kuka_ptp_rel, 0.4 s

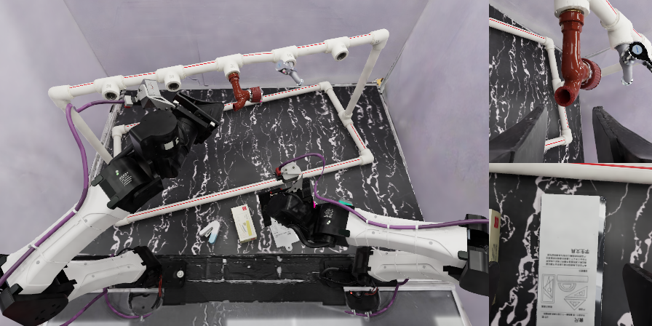R joints 70 66 41 -26 37 38, 179 -73 116, 75 25 -61, 31 -95 -1, 91. L joints -47 62 72 -17 -33 -60, 290 95 395, 96 -24 -11, -5 -56 82, 34. Camera -121 22 852, 51 1 -86, 0 -100 -1

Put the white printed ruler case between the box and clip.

END
